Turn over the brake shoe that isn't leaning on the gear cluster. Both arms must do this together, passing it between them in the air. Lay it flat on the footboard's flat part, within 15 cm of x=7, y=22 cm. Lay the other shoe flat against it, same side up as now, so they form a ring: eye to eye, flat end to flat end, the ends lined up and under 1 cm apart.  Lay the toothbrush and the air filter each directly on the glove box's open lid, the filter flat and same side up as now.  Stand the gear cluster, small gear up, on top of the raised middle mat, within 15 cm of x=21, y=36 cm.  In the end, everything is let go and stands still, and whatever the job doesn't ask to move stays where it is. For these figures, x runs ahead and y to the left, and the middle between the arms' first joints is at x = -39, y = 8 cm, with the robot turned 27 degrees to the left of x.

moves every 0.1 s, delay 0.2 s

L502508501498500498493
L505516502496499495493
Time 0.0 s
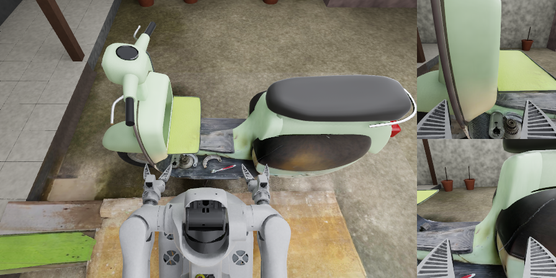C558 R565778384500533594600500500119e545732222 L435778383499534594600499501120e434730220

L510533503493499491480
L514547504490498487484
L516553508489498487479
L516553512490499489487e500540526
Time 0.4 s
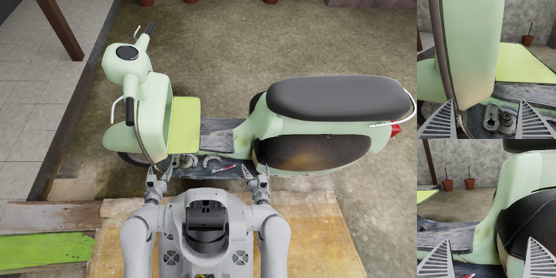C558 R565778384500533594600500500119e545732222 L438791384502543590599488503094e435737223

L512550520493500498495e491542532
L508547527495502507500
L506544534496504514500
L504542539497504519500
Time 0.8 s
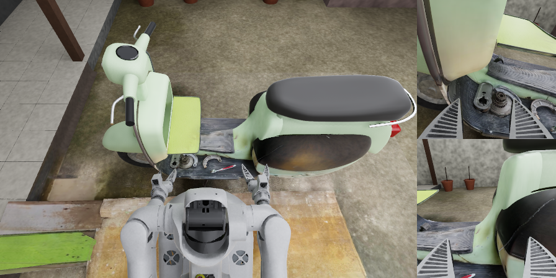C558 R565778384500533594600500500119e545732222 L443812390504553585599484505079e433752235

L503538539499504519500
L502536537499504518500
L501525529499503513500
L500516521500502509500
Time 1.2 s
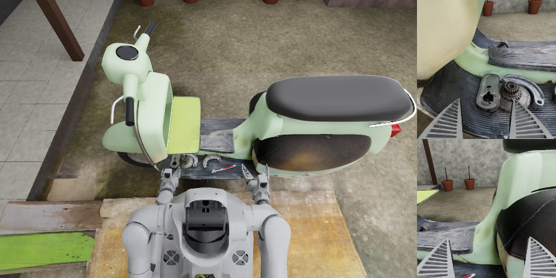C558 R565778384500533594600500500119e545732222 L445830404494556582599511500080e429765251

L499508510500501505500
L500502504
L500499502
hold
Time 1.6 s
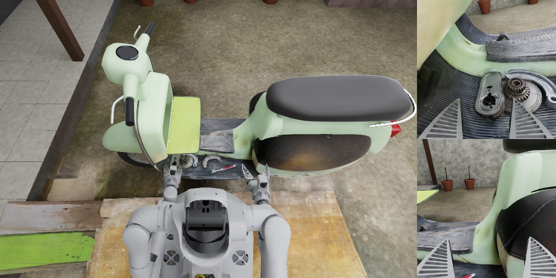C558 R565778384500533594600500500119e545732222 L445834409491556582598518498080e428770260

hold
L500503504
L500506507
L500512513
L500517518
L500517516501499499494
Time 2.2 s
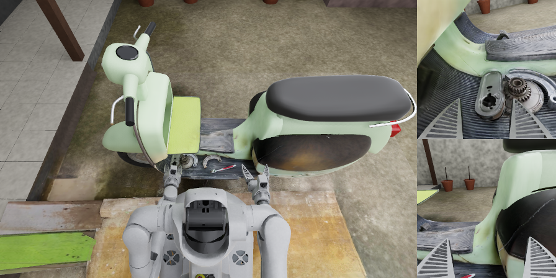C558 R565778384500533594600500500119e545732222 L445837411491556582598519498080e428771262

L500515512501499499494
L499511507500499500494
L499508505
L499504503
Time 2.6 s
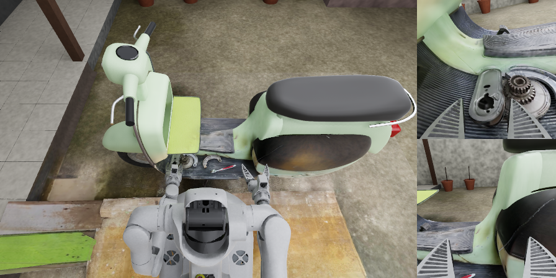C558 R565778384500533594600500500119e545732222 L445844416490556582598519499072e429773267

hold
L500500501500500499494
L500500501500500499494
L500500500500500500488
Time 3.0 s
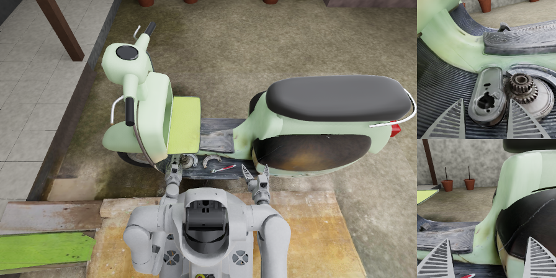C558 R565778384500533594600500500119e545732222 L445845416490556582598519499066e429774268

L500500500500500500488
L500500500500500500488
L500500500500500500494
L500500500500500500494
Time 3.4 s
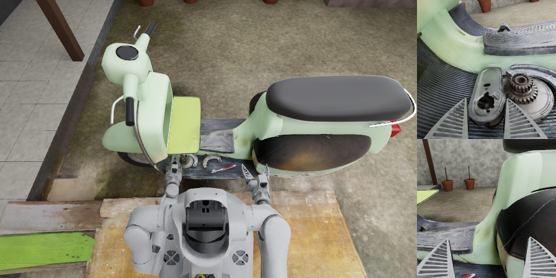C558 R565778384500533594600500500119e545732222 L445845416490556582598519499059e429774268

L500495498500500500494
L500490497500500500504
L501482491
L502476485
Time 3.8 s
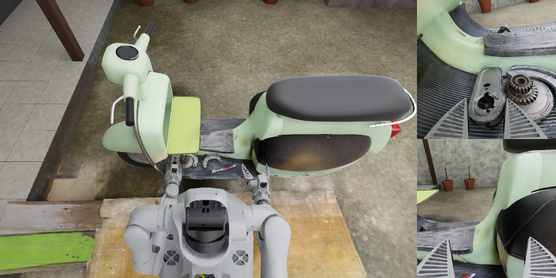C558 R565778384500533594600500500119e545732222 L445843416490556582598519499059e429773266

L501478483
L501483484
L501492490
L500498496
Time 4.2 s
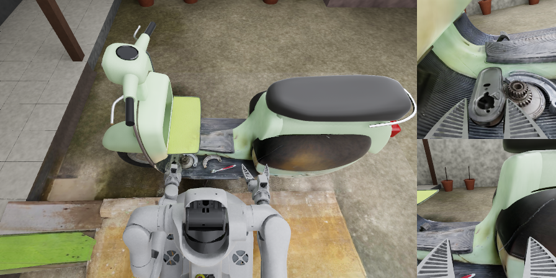C558 R565778384500533594600500500119e545732222 L445834411491556582598518499059e429771262

hold
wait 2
L506496494501502500500
L512493490502504500500
L526485481504508500500
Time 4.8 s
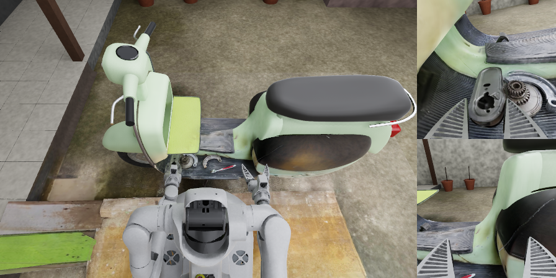C558 R565778384500533594600500500119e545732222 L446833409491556582598519498059e428769259

L535478473505512500500
L541476467505514500500
L543475465505514501500
L541473465505514500500
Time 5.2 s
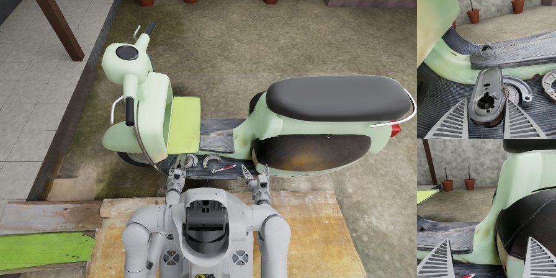C558 R565778384500533594600500500119e545732222 L459825400503550586597520485059e422763251

L538472466505514498500
L529464467504514494500
L520456468503514490500
L512450469502514486500
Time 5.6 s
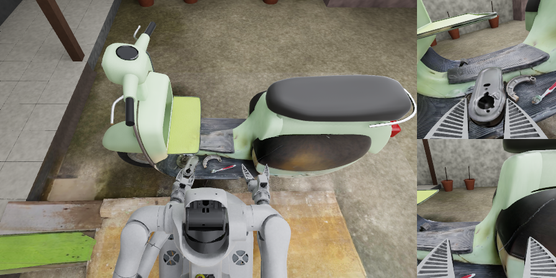C558 R565778384500533594600500500119e545732222 L474813387522544587593518467059e413751242

L509448469501514485500
L507446469501514485500
L508446469500514484500
L506449471500512485500
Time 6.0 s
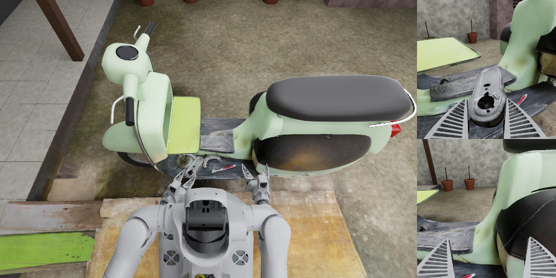C558 R565778384500533594600500500119e545732222 L477792377547534581587501450059e403733234

L505450474500511486500
L499463493500505491500
L494475510499498496500
L489489528498492502500
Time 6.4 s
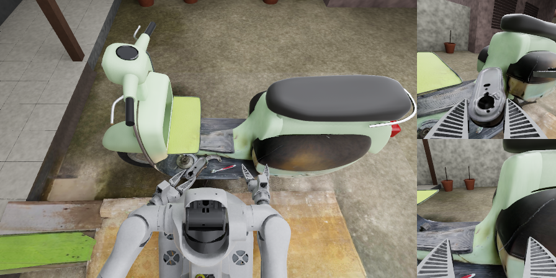C558 R565778384500533594600500500119e545732222 L478773368563524574578486439059e399721230

L486497541498488506500
L486499546498486508500
L488497547498486508500
L488496547498487507500
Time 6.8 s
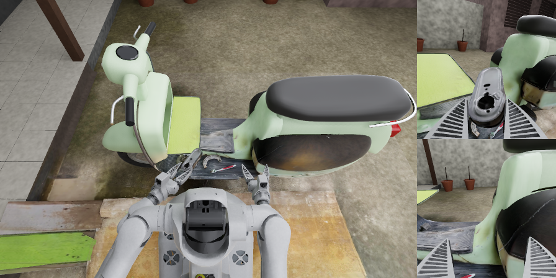C558 R565778384500533594600500500119e545732222 L471772382548532582588489453059e399729236

L487495548498487507500e497564561
L486494550499486508500e505567574
L485492551500487509500
L485492549500488508500
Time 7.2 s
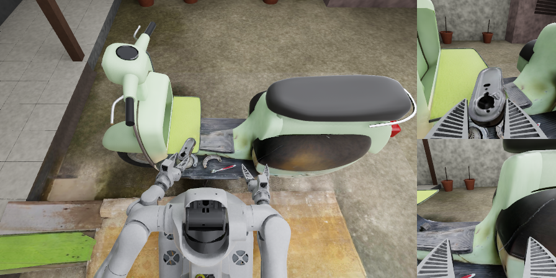C558 R565778384500533594600500500119e545732222 L465775400526542587596496473059e401752256

L485496547500488507500
L491505534500491504500e511517546
L494514522501494502500e493500521
L496518510
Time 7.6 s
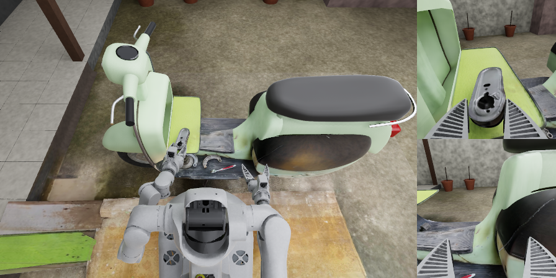C558 R565778384500533594600500500119e545732222 L460776416508545589599506489059e408769280

L498517503
L500512500
L501507500
L501503500
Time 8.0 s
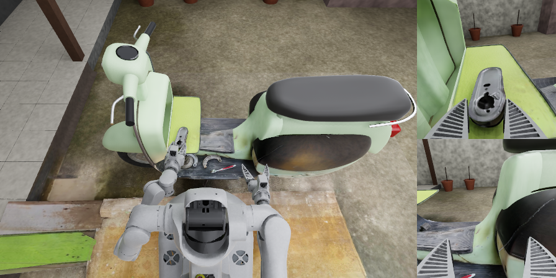C558 R565778384500533594600500500119e545732222 L459782419505544590599507491059e405768282

hold
hold
hold
hold
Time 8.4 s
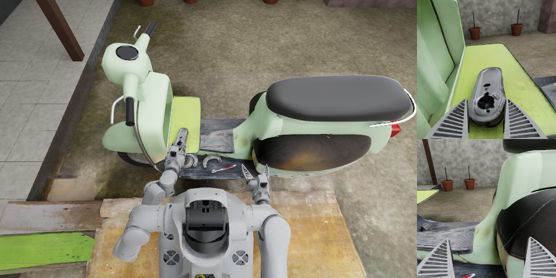C558 R565778384500533594600500500119e545732222 L459782418505544590599507491059e405767282

R498503500500498499500 L500500500500500500518
R497507501500496497500 L500500500500500500518
R494513502500491494500 L500500500500500500511
R491518503500487492500 L500499500
R489521503500485490500 L500494495
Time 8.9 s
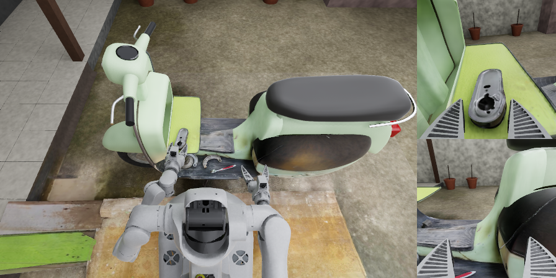C558 R564782384496534594600496506119e549734222 L459782419505544590599507491075e405767282

R488523504500484489500 L499488491
R488523504500484490491 L500483486500501500500
R489521504501484490491 L502479483500502500500
R490519503501485491469 L505485486501504499500
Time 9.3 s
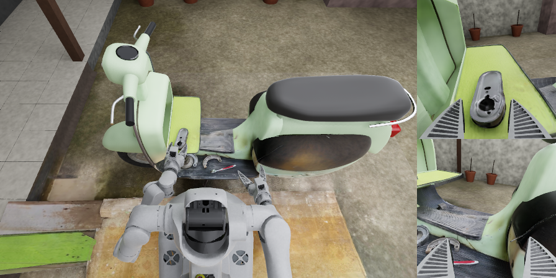C558 R559792384480537591594483528114e560739225 L459778416505544590599507491075e404767280

R491517503500487492473 L508492491502506499500e474480489
R492516504500488492463 L510499494502508499500e466473488
R492515504501488492476 L510501496503508499500
R492515505500488493472 L508505496502507499500
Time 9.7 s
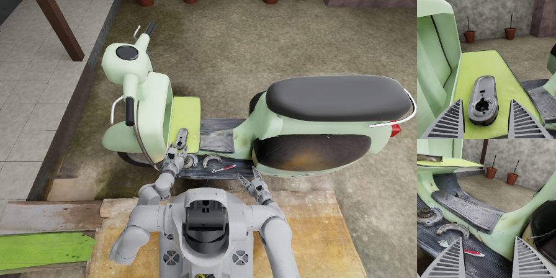C558 R555801385468540586585472545066e570744229 L462773412514541590598505483075e400762276

R491515506499488493484 L507505495502506499500
R490515510497486492494 L502505492501504499500
R489517512495485491500 L498506489
R490517516493485491500 L495506488500500499500
